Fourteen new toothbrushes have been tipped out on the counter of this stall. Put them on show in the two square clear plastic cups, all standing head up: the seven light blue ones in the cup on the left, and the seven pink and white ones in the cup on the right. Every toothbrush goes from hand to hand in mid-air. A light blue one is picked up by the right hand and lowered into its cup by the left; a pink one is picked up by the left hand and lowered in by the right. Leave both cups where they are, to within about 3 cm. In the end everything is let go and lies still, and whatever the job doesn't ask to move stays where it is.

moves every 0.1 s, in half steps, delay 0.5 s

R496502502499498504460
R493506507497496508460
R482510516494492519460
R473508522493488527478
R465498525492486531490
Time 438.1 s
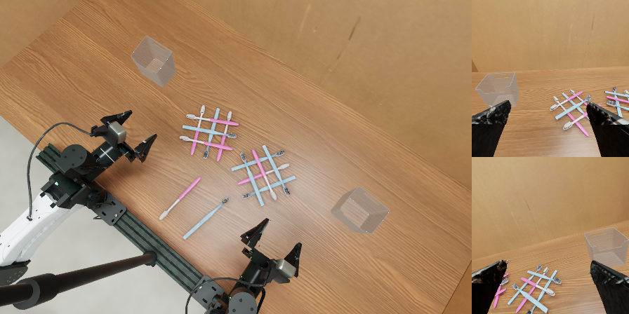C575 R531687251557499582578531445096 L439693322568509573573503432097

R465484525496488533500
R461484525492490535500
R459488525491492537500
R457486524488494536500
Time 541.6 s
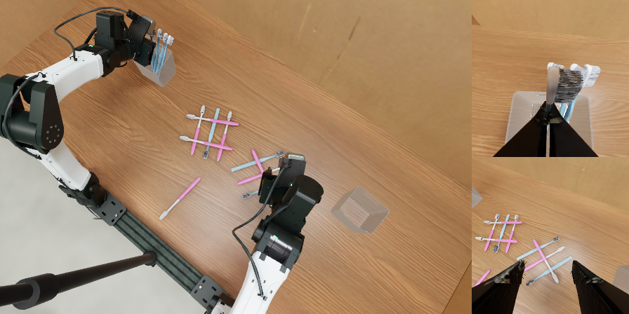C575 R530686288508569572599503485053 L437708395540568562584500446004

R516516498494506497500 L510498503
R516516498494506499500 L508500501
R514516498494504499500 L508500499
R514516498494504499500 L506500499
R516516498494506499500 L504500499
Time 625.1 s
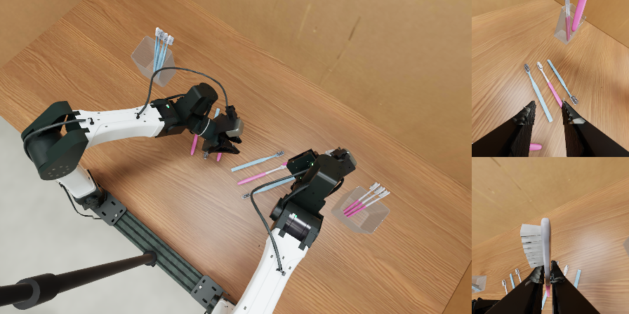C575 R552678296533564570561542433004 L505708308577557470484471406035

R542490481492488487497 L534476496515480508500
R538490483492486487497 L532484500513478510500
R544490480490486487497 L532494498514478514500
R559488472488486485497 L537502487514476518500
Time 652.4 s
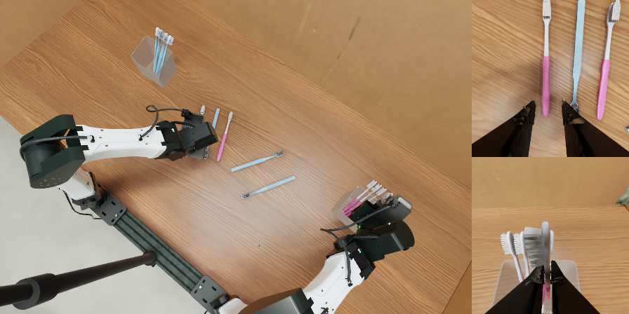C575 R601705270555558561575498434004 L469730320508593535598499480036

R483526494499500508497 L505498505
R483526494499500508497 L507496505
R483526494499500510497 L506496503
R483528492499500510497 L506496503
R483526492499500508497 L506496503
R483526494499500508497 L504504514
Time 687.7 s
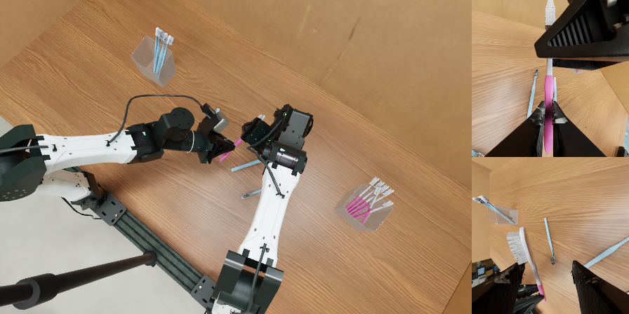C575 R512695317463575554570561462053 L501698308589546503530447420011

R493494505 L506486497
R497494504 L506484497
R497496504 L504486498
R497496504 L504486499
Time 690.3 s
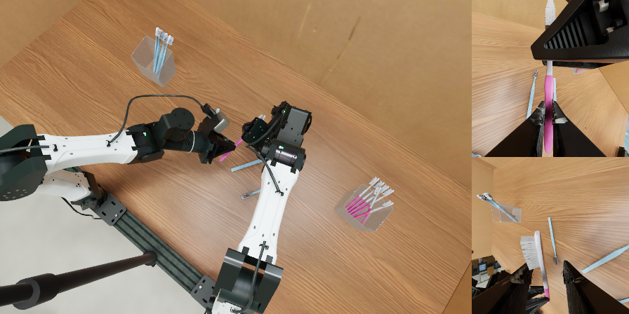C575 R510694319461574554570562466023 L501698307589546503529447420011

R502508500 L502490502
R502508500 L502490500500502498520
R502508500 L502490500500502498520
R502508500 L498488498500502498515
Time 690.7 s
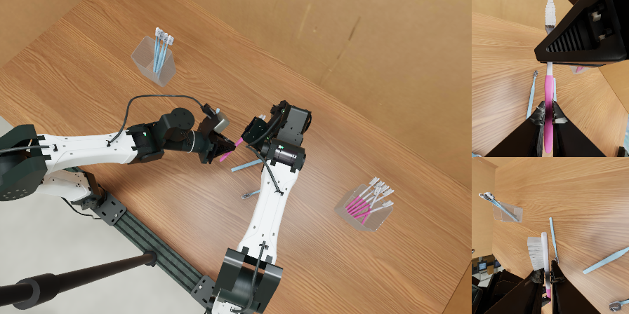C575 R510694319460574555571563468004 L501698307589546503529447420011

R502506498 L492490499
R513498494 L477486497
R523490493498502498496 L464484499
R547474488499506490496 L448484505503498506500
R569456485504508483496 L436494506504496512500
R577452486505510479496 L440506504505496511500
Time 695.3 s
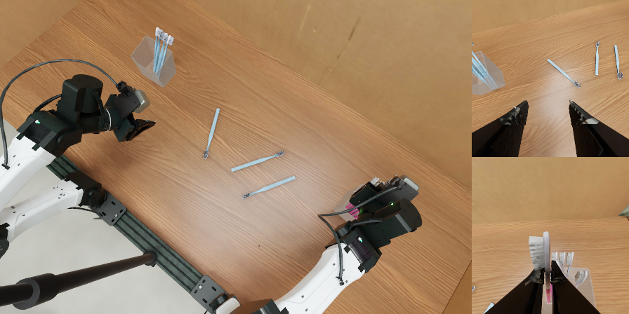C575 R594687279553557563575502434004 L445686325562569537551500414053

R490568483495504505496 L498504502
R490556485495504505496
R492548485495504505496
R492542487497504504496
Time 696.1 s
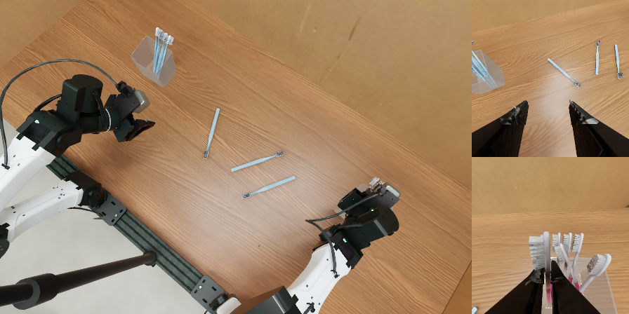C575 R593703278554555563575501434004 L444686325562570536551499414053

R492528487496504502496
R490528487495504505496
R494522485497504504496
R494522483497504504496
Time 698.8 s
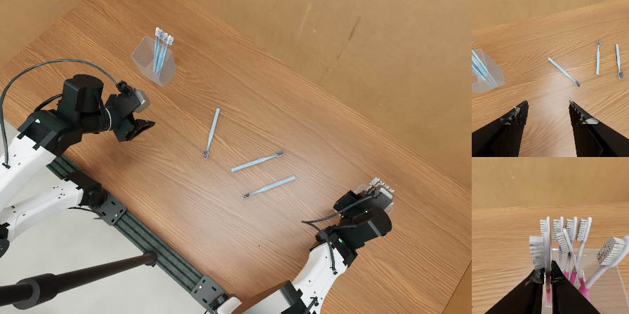C575 R592708277554556563575502434004 L444687325561570536552499415053

R499508490
R499508490
R499506492
R501502494
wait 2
R502500498500502500521
R502500498500502500521
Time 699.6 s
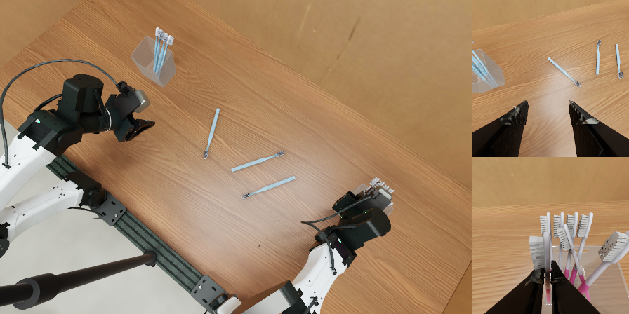C575 R591709276553558562575502434004 L444687325561570536552499415053

R502500498500502500514
hold
R493488489500502500511
R486476482500500500511
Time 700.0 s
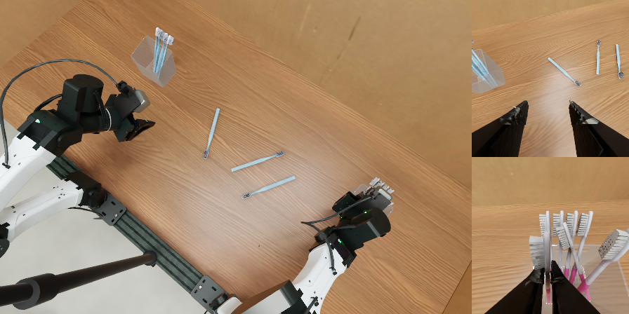C575 R591709276553558562575502434007 L444687325561570536552499415053

R458448471496496501505
R434420470494492499500
R427416497497488494500
R429432527497486490500
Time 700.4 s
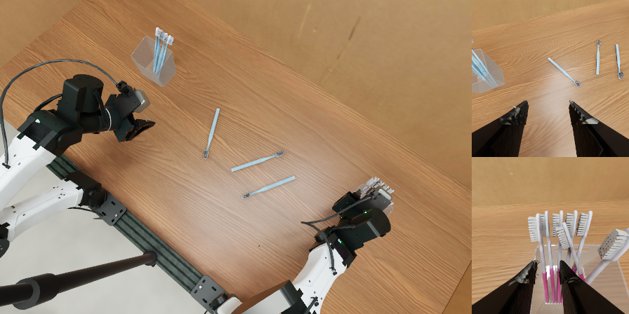C575 R591710276553558562575502434027 L444687325561570536552499415053

R421466544493486495500
R444484533494490497500
R452484532496494497500
R447486541496494499500
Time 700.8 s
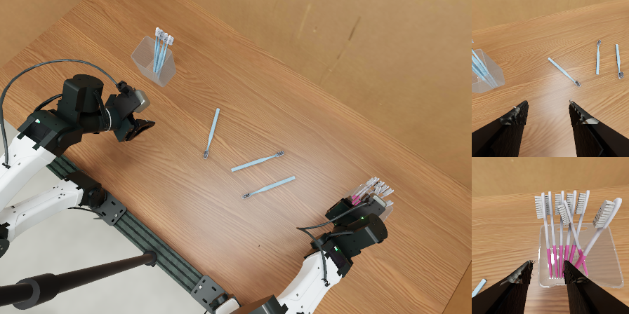C575 R584706270549564559574504433034 L444687325561570536552499415053

R432488555496492501500
R455482542
R459480542499498496500
R454482548498496498500
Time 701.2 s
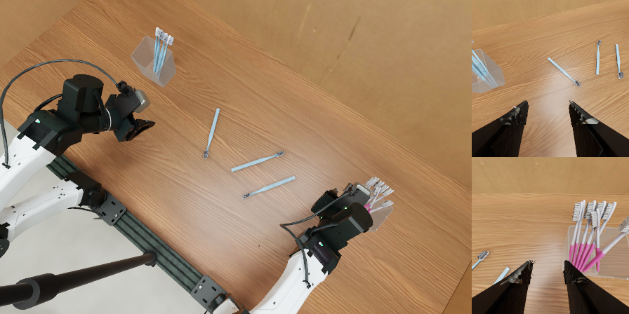C575 R573702275545566559579501439034 L444687325561570536552499415053

R439484562496494499500
R464476551
R466478553502498498500
R459482558498496500500
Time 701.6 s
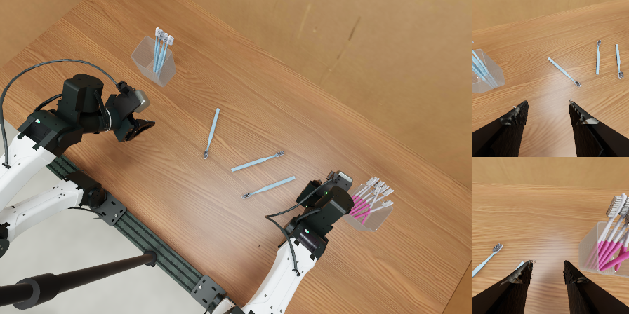C575 R563704282541570558582500443034 L444687325561570536552499415053

R444486570496492501500
R463480557
R463480555502498498500
R457482560500496500500
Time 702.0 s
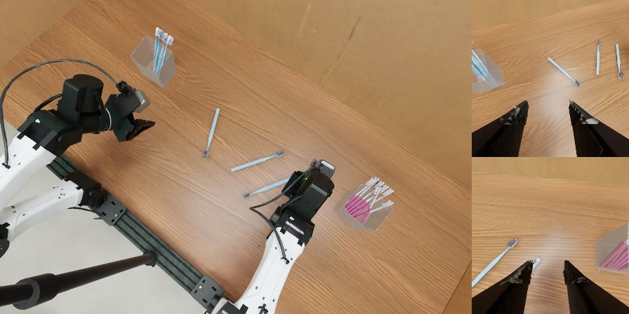C575 R553706288537574556584499446034 L444687325561570536552499415053

R441486572498494500500
R459484556
R459484556502496500500
R455484560500496500500
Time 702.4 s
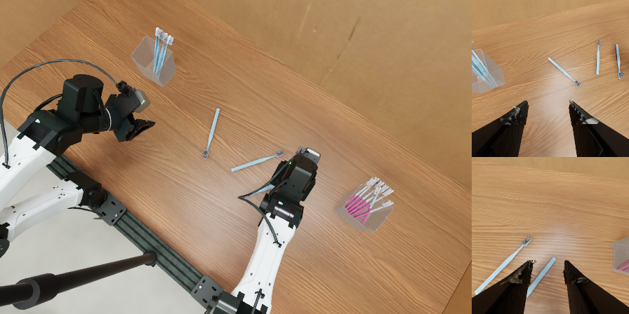C575 R545707295533577554586498450034 L444687325561570536552499415053

R439486572498494502500
R455484558
R455484558502496500500
R451486561500496500500
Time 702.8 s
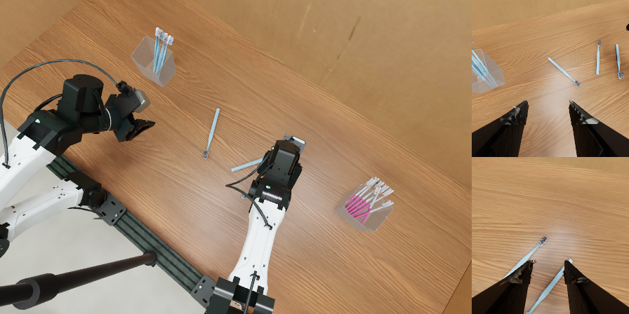C575 R536709301530580552588497453034 L444687325561570536552499415053

R435490573500492502500
R451488557502494502500
R453488556502496502500
R447486561500494502500
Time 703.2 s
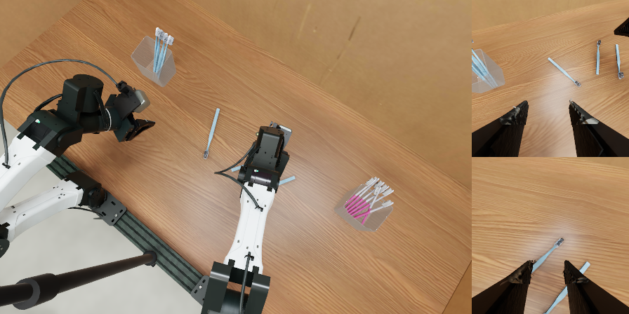C575 R528711309526583549590497456034 L444687325561570536552499415054

R433490573498492502500
R447490557500494502500
R449490557502494502500
R445490561500494502500
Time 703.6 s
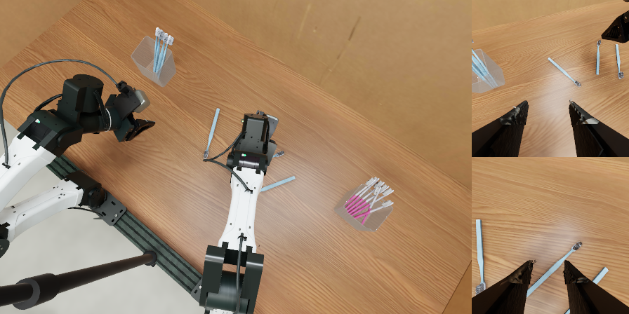C575 R520712316523586547592497460034 L444687325561570536552499415054

R431492573501492504500
R443492556502494502500
R444496553501494504500
R441496558499492504500
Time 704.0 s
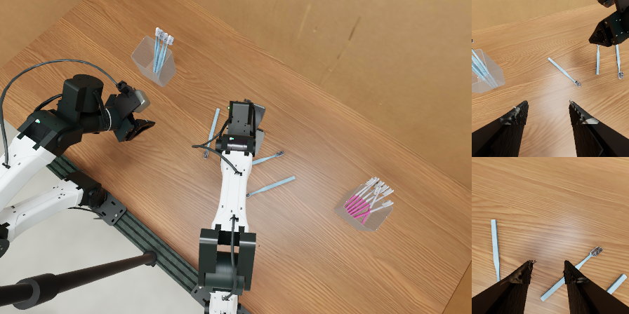C575 R511714323519588543593498464034 L444687325561570536552499415054

R429500572501490506500
R438500554502492504500
R440514548501492506500
R444520548499492506500
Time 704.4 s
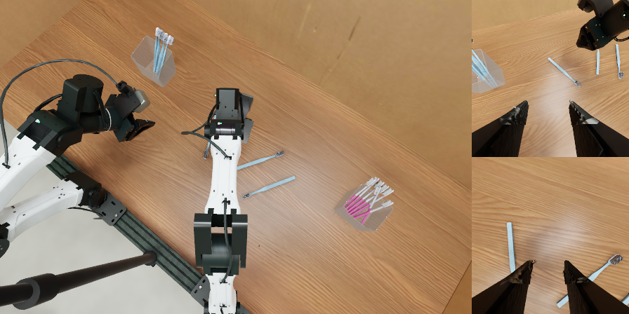C575 R503715330516590540594498467034 L444687325561570536552499415054

R442528550499490508500
R445528541499490506500
R455524528501492506500
R467518522505494505500
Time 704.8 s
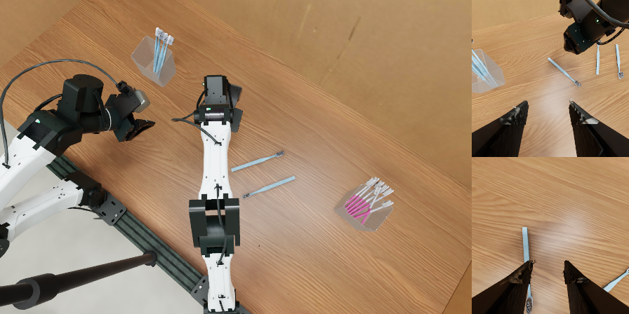C575 R494718338514592537596498471034 L444687325561570536552499415054

R474516517505496505500
R478518515502496504500
R479526509501494504500
R477526509501494504500
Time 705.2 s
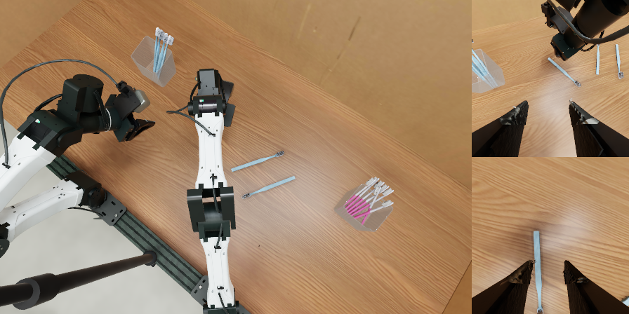C575 R489725343511594533596498474034 L444687325561570536552499415054

R479516507501494504500
R480520503
R480526503
R482530502
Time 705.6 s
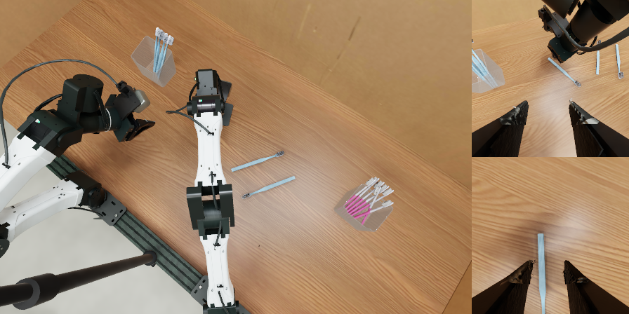C575 R488727344510593534597499474034 L444687325561570536552499415054

R482528500
R482522498
R482516500
R482514500
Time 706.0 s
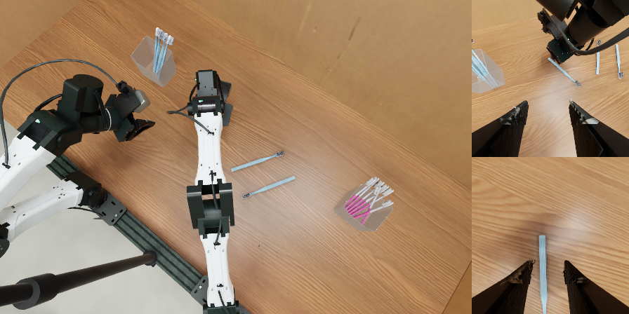C575 R488728345509593535597501474034 L444687325561570536552499415054

R482514500
R482514500
R482512502
R482512502
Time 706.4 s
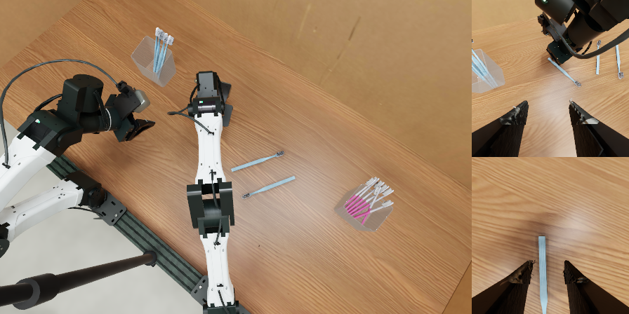C575 R488730345509593535597501474034 L444687325561570536552499415054

R482510502
R482510502
R482512502
R482512502
R482512502
R482512502
R482512502
R484510502
R486506502
R492500503
R497496504
R499494504
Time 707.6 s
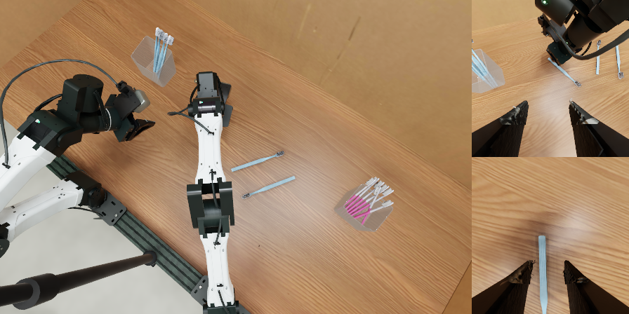C575 R487731345508593535597501474034 L444687325561570536552499415054

R499494504
R499494504
R499494504
R499494504
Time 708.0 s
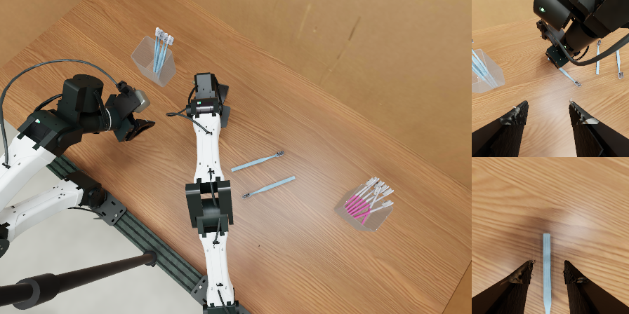C575 R486732345507594534597501476034 L444687325561570536552499415054

R499494504
R497500504504500499500
R493504505
R494518499
R494522497502500498500
R497522494
R501518492
R504508498
hold
R504496499
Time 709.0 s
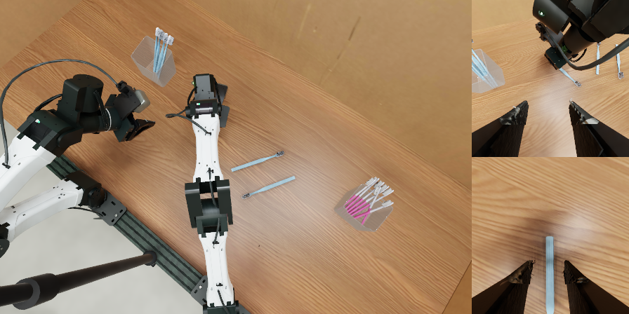C575 R485734346507593536597502476034 L444687325561570536552499415054

R504494499
R506500497
R506506497
R507510495498502498500
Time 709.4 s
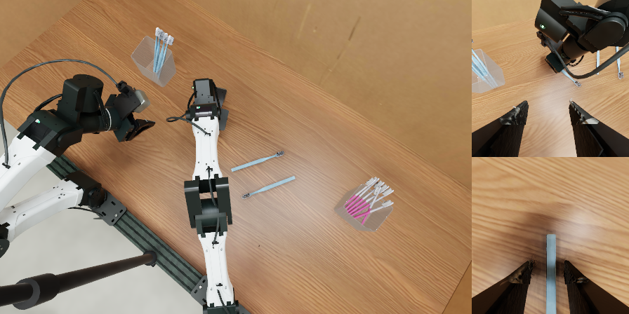C575 R484738345507593536597502477034 L444687325561570536552499415054

R507514491496504499500
R507512489494504499500
R507512489494502499500
R507512491
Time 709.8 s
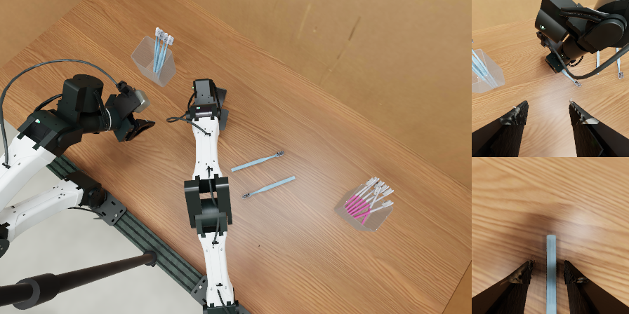C575 R484739346507593537597502477034 L444687325561570536552499415054

R507512491
R507512491
R507512491
R507512491
R507512491
R507512491
R505510493
R505510495
R505510495
R505510495
R505510495
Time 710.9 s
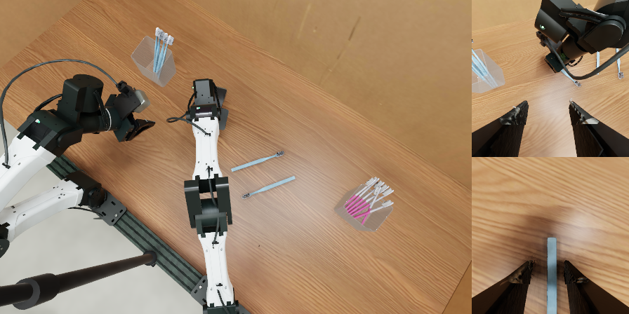C575 R484739346507593537597502477034 L444687325561570536552499415054

R505510495
R505510495
R505510495
R505510495
R505510495
R505510495
R505510495
R505510495
R505510495
R505510495
R505510495
R505510495498502498465
R505508495498502500465
R503508496498502500489
R501508496498502502490
R501508496498502502490
R501508496
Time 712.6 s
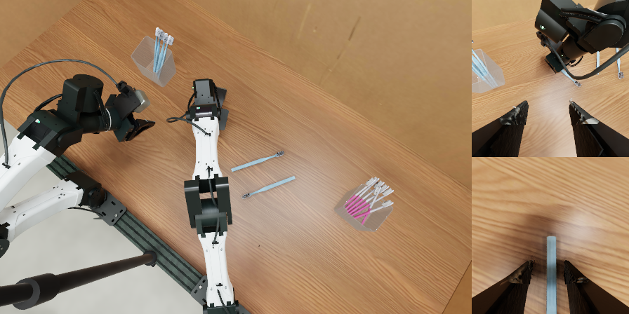C575 R485739345508593536597501476011 L444687325561570536552499415054

R504506499496502502490 L498500500
R507504505494502501490 L498500500500498502500
R505486509492502501490
R505470509492504503490
R519446506496514515490
R535426506501524526490
R536426514509524523490
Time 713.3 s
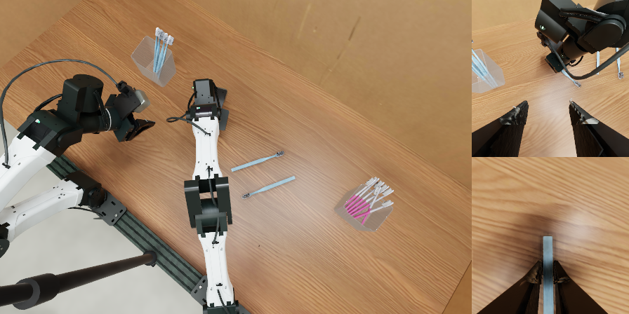C575 R485739345508593535597500476010 L444687325561570536552499415054

R538416515513530527490
R533414504510530533490
R528410496509534537490
R530408494511536539490
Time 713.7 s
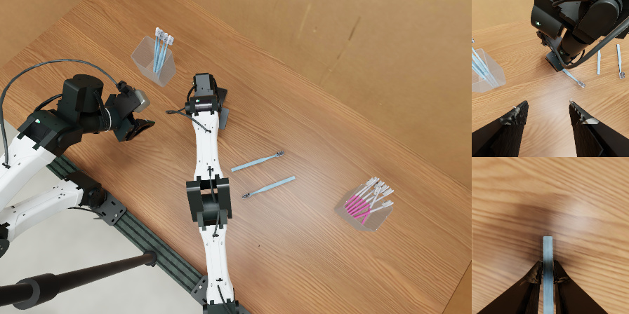C575 R485737342506597524596500473010 L444687325560571537552500415054

R531410492509538539490
R529410492509536539490
R527418492507536539490 L511504493501498496500
R525428489505536540490 L522512483503496492500
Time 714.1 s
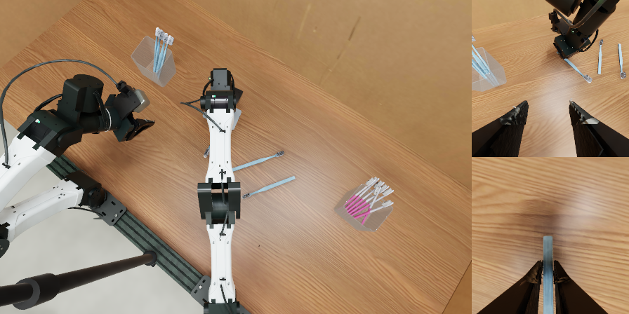C575 R492732340496598521589513456010 L444687325560571537553500415054

R525432489505536540490 L540518469508488481500
R525428493507536539490 L549534455509478475500
R524422497509534539490 L550542453507470473500
R524422495507534537490 L545546460505462473500
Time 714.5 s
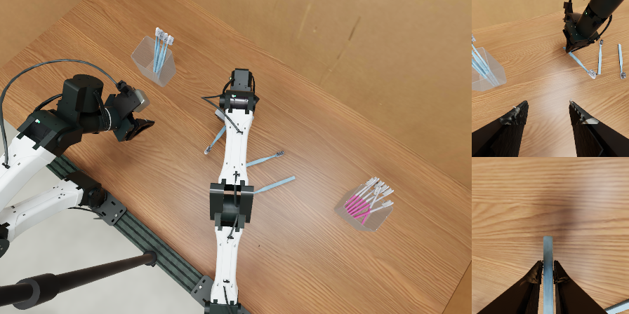C575 R499728338482596520575526439010 L444687325560571537553500415054

R514424500510524527490 L518546486500462484500
R512426498510524527490 L513552492502458488500
R514424496508524527490 L525550491508460485500
R514424498509522523490 L521552489509466489500
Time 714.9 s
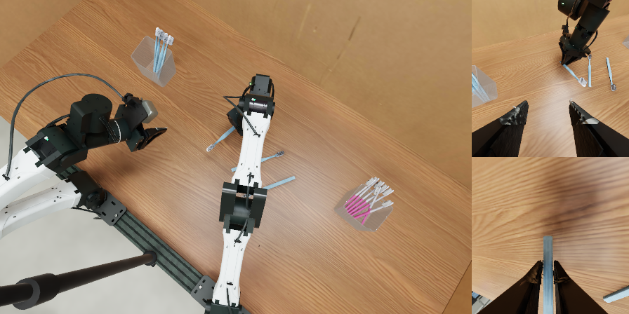C575 R503728334468593519555535424010 L457685317572554543551500414054

R522424495507526525490 L515560490509462491500
R523424491506528530490 L522548483516462482500
R518424498509522523490 L511540489513468488500
R520422497509522525490 L507544495515466492500
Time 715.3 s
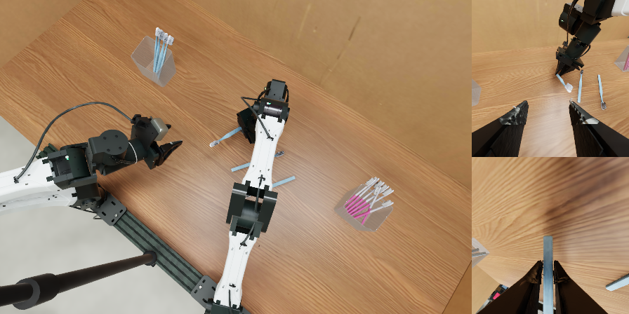C575 R506727332458588521539538416010 L466686310575540552559494420054

R520420495510524527490 L521528491520464483500
R516424498509520523490 L517534490517472492500
R522422495509524523490 L519538504517470494500
R523420493508526527490 L538516513520468481500
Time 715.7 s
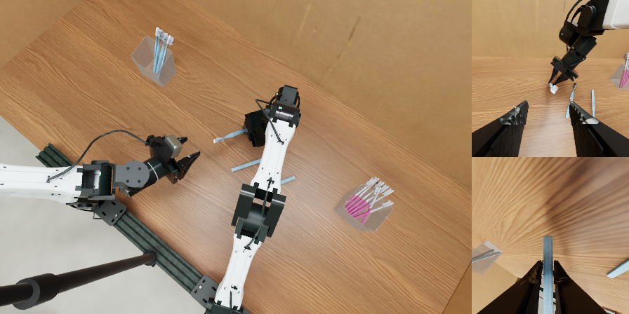C575 R509725329450584522523538410010 L475690304574530561566490425054

R518422496509520523490 L532522510519476492500
R520422497509520521490 L532524528520476499500
R518422496509518521490 L536510546521474491500
R512426496508516517490 L534514542518478498500
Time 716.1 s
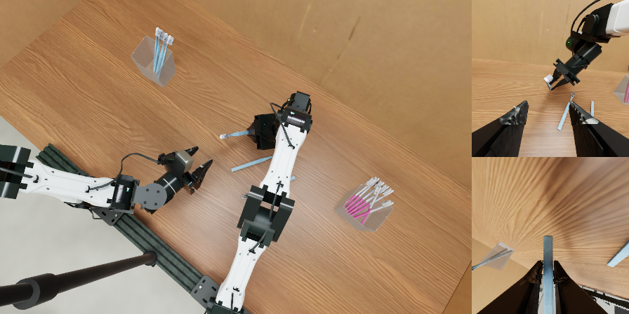C575 R512723327442577526506536407010 L483692301568514572573483434054

R512428498510512513490 L533524552514484512500
R508430499511510511490 L540514557508492515500
R506432501513508506490 L539508551505496509500
R506434501513506504490 L540510543503502508500
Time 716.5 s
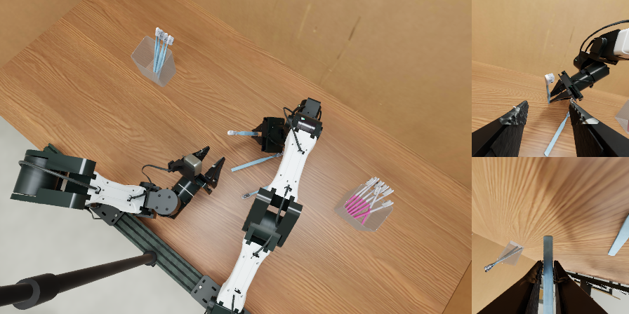C575 R515721325436571531491533406010 L492691303560496580576472442054

R507436505514504500490 L541516539503504510500
R507438505516502498490 L530516530503504508500
R507438505516502498490 L526514529501504508500
R507438505516502498490 L526516527501504508500
